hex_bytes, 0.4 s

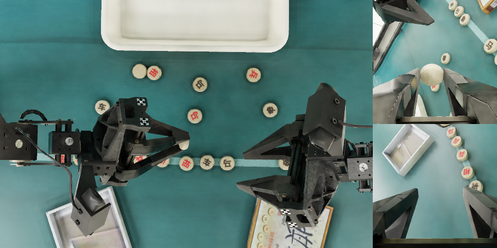R 82 729 -23, -87 49 -5, 26 55 79, 44. L -17 731 13, 94 35 0, -30 80 -53, 21. Camera 863, -1 100 5, 100 1 0

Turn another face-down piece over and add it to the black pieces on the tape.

8FA76A94BA88C1393C42195B825869A91A3D611D40
